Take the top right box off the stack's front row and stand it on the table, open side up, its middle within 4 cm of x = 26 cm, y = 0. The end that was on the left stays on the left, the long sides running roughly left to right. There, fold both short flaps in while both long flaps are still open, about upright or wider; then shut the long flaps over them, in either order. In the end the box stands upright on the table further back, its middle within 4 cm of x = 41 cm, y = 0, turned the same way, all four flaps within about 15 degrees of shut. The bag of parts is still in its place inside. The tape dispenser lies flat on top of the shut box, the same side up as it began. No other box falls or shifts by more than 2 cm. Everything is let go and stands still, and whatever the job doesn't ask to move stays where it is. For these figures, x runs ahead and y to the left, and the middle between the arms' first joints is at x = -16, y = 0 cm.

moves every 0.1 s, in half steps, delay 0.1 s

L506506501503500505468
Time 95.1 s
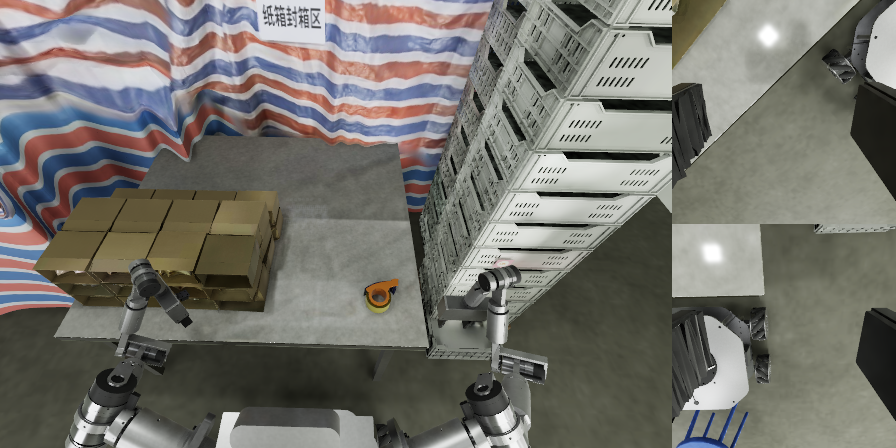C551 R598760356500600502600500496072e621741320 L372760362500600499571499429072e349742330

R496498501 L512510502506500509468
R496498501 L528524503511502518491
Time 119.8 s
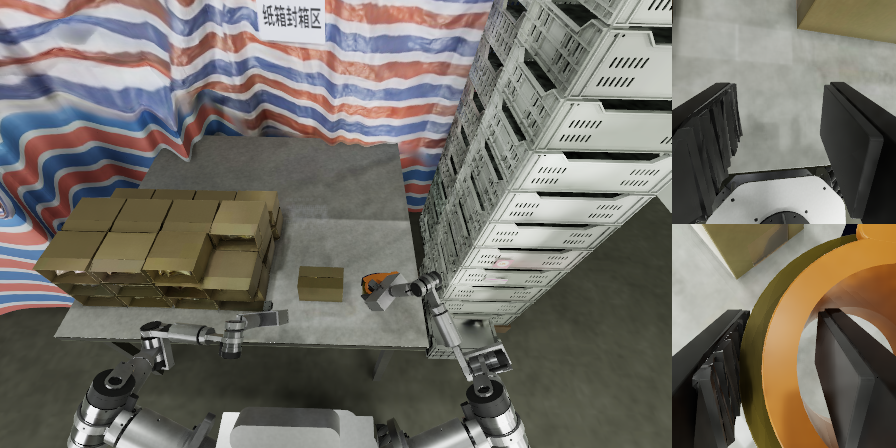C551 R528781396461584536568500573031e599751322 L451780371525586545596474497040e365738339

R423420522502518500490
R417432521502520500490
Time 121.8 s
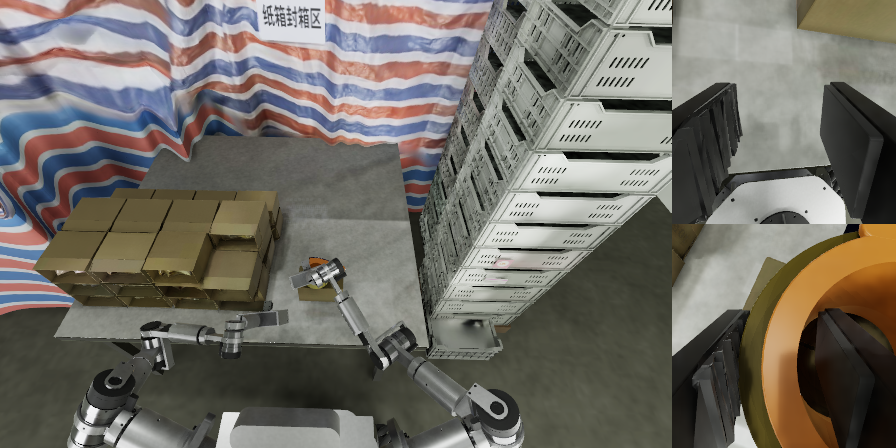C551 R473773409483584552594497535036e534732322 L451780371525586545596474497040e365738339

R500500500500500500516
hold
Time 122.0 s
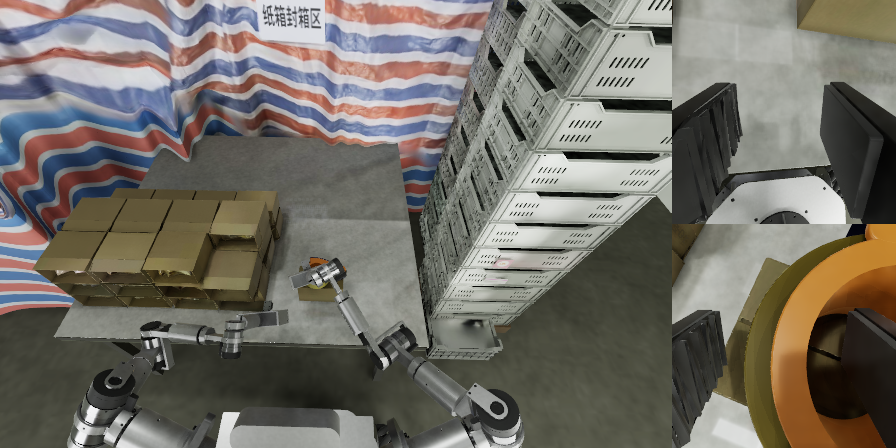C551 R473773410483584552594497535057e534732322 L451780371525586545596474497040e365738339

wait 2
R500496500
R500494500
R502472498
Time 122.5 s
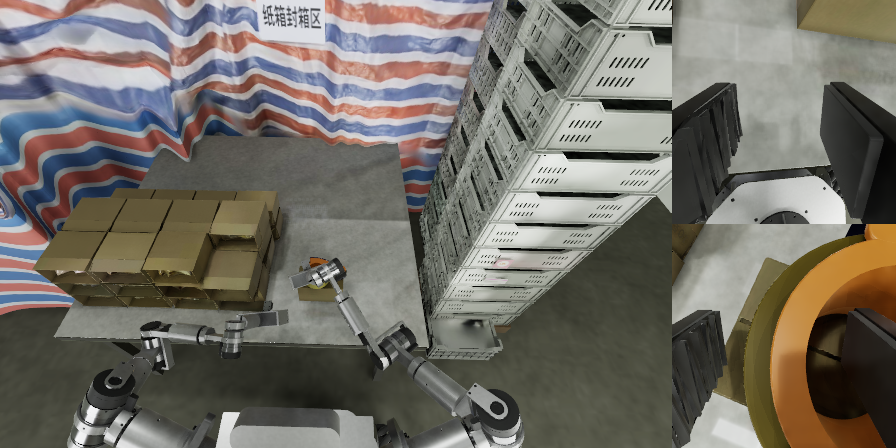C551 R473773410483583552594497535057e534732322 L451780371525586545596474497040e365738339

R505450497
R514442490
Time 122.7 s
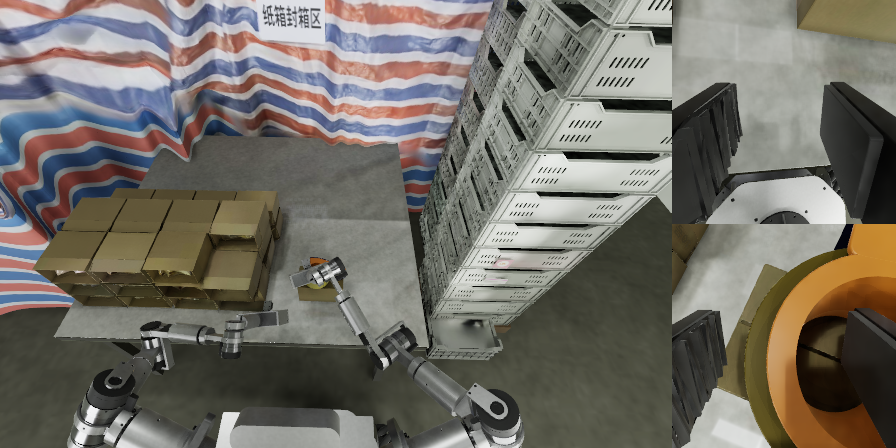C551 R474769409482583553593497536057e534732322 L451780371525586545596474497040e365738339

R525442484
R553454465
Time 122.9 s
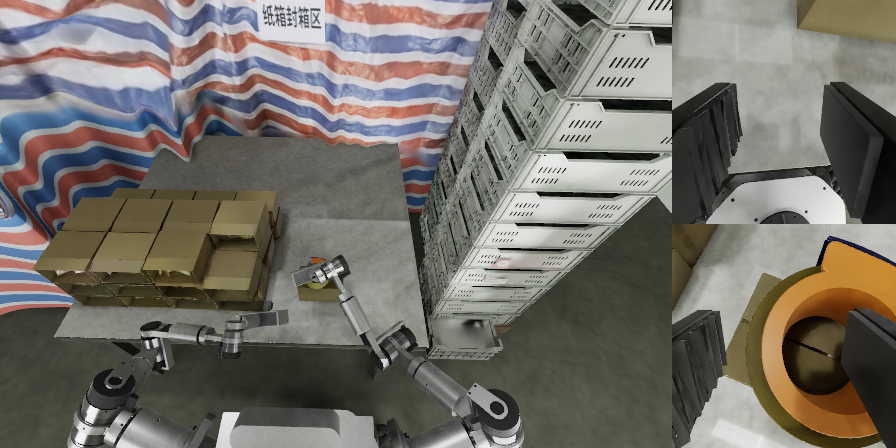C551 R476763408482583553593497536057e534732322 L451780371525586545596474497040e365738339

R577470449
R585478447
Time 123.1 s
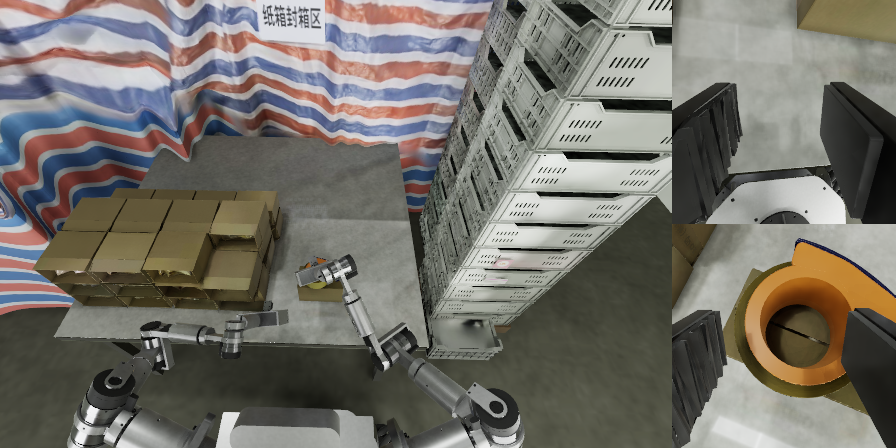C551 R483758403483583553593497535057e535735320 L451780371525586545596474497040e365738339

R590484441e568552506
R565486457e567534523
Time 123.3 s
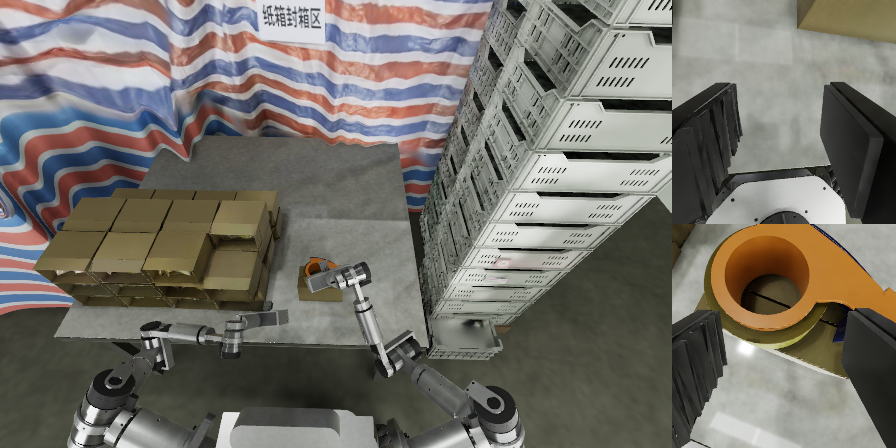C551 R492756397483584552593497535057e540740319 L451780371525586545596474497040e365738339

R546488482
R520496489
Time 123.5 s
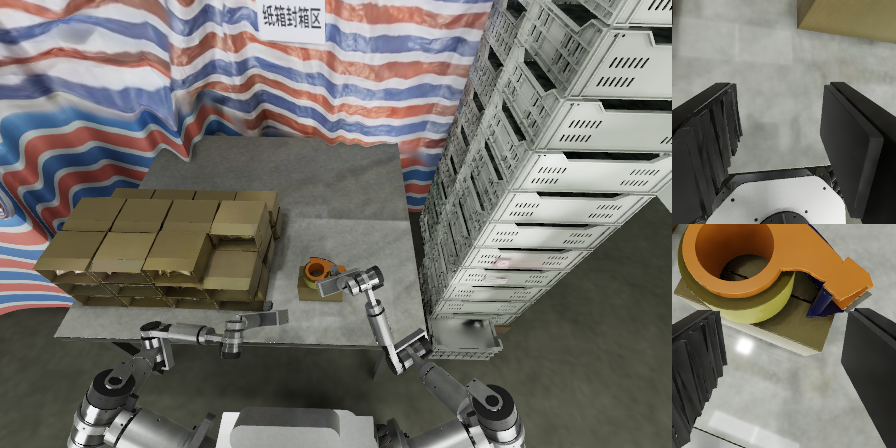C551 R499754393483583553594497535057e546743321 L451780371525586545596474497040e365738339

R504500499e511502506
Re509500508
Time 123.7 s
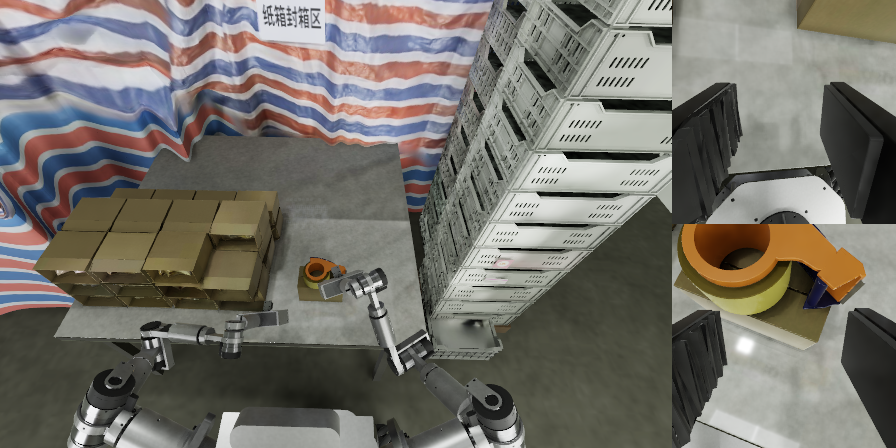C551 R500754392483583553594497535057e548744321 L451780371525586545596474497040e365738339

hold
hold
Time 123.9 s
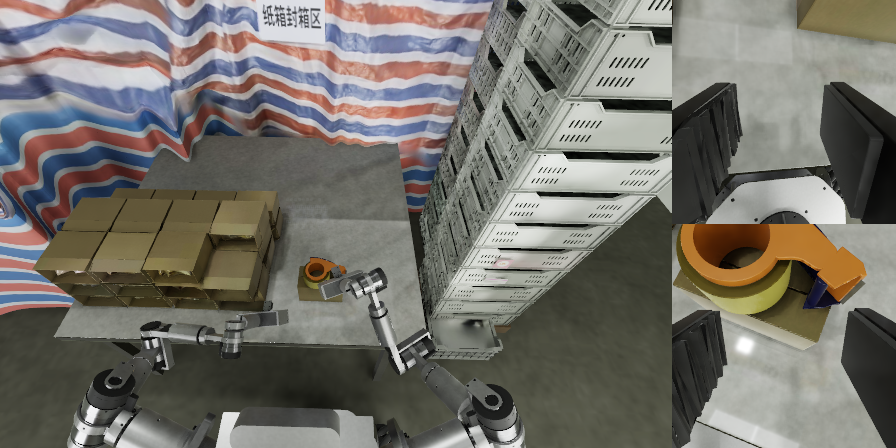C551 R500754392483583553594497535057e548744322 L451780371525586545596474497040e365738339

hold
hold
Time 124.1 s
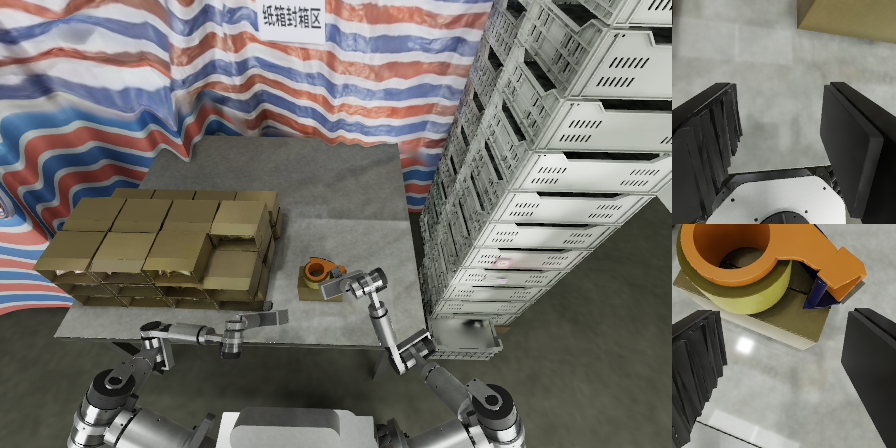C551 R500754392483583553594497535057e548744322 L451780371525586545596474497040e365738339

hold
hold
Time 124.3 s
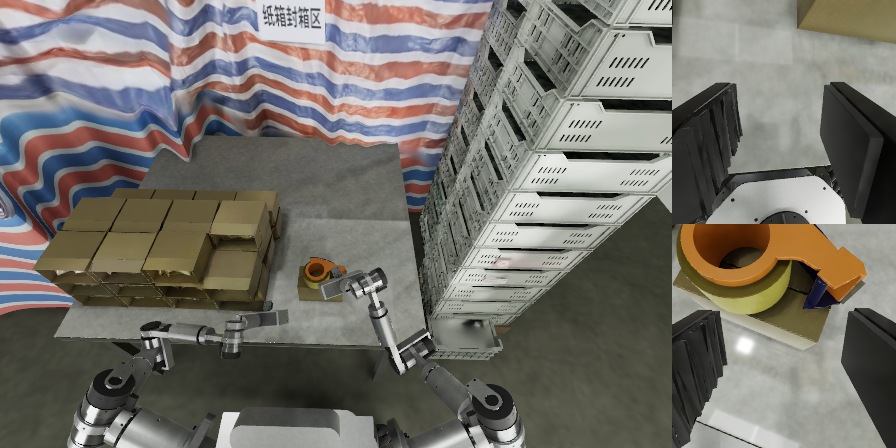C551 R500754392483583553594497535057e548744322 L451780371525586545596474497040e365738339

hold
hold
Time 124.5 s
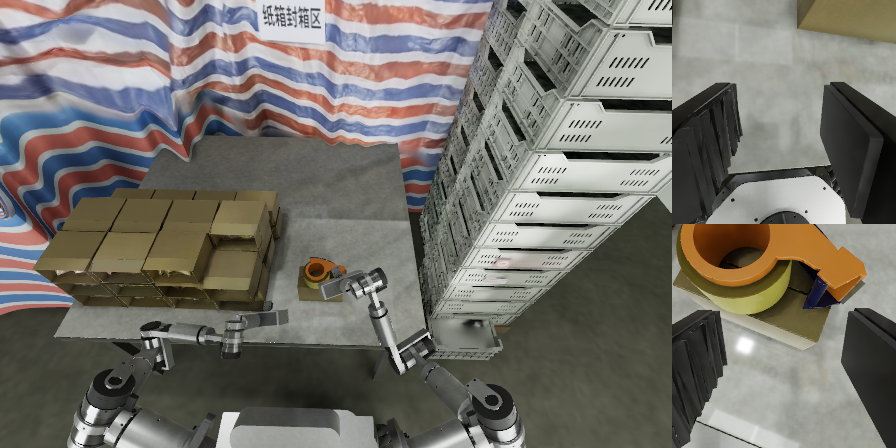C551 R500754392483583553594497535057e548744322 L451780371525586545596474497040e365738339

hold
hold
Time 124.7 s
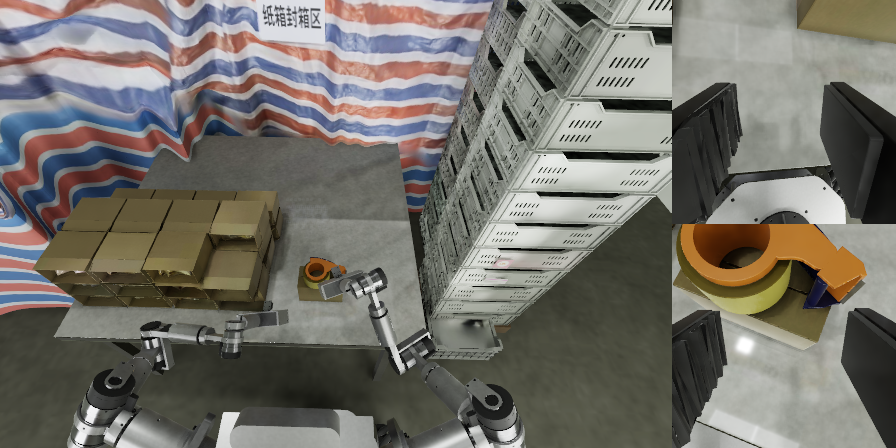C551 R500754392483583553594497535057e548744322 L451780371525586545596474497040e365738339

hold
hold
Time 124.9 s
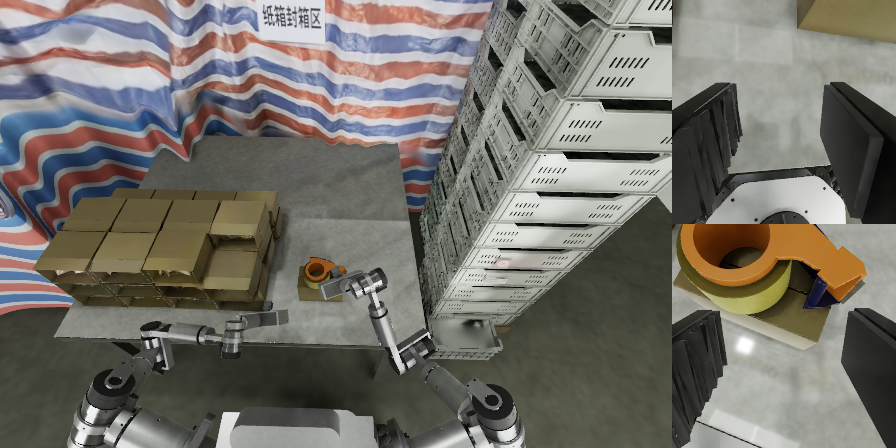C551 R500754392483583553594497535057e548744322 L451780371525586545596474497040e365738339

hold
hold
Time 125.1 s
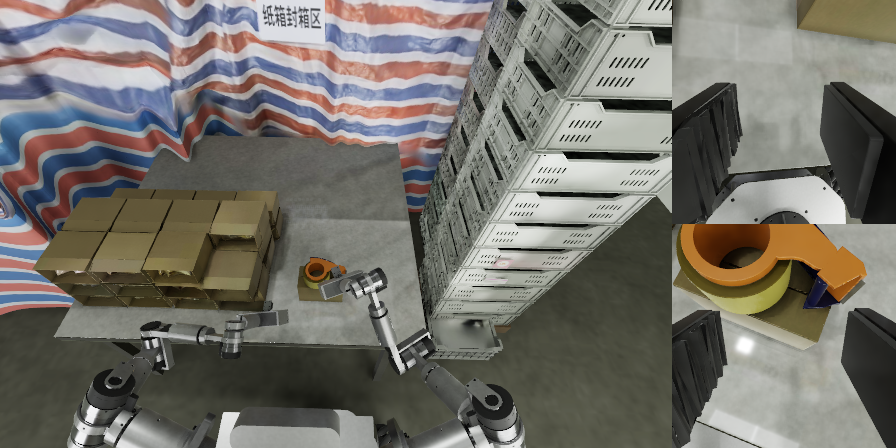C551 R500754392483583553594497535057e548744322 L451780371525586545596474497040e365738339

done
